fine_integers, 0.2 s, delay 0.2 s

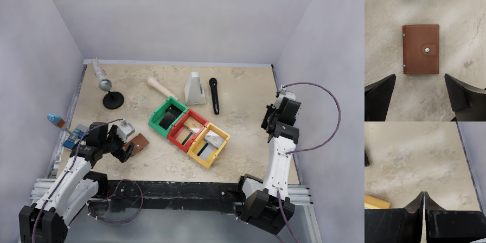R 266 -397 187, 70 -20 -68, -28 -96 0, 3. L 184 220 60, 49 -47 -73, -69 -72 0, 86. Camera -164 -41 950, 48 1 -88, 2 -100 1
26571,-39728,18656,27539,-4014,12005,253,18402,22021,6003,24947,-10069,9869,8575

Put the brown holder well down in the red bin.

26654,-39646,18670,27640,-3928,11953,152,18567,21916,6094,24922,-10075,9933,8558
